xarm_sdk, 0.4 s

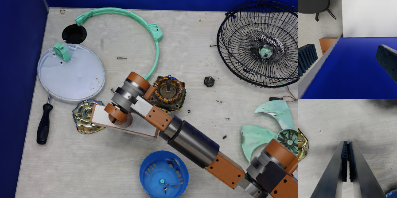R 415 72 33, 28 -6 -96, -22 -98 0, 2. L 260 461 443, 0 1 -100, 100 -2 0, 88. Camera 62 20 955, 43 1 -90, 3 -100 0
right.set_servo_cartesian([415.1, 72.1, 32.8, -180.0, -16.4, -12.5])
right.set_gripper_position(23)
left.set_servo_cartesian([260.3, 461.3, 443.1, -179.9, -0.4, 88.8])
left.set_gripper_position(850)

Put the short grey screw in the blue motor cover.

right.set_servo_cartesian([382.1, 75.7, 59.1, -175.7, -13.1, -21.9])
right.set_gripper_position(0)
left.set_servo_cartesian([260.4, 461.0, 442.9, -179.8, -0.4, 88.7])
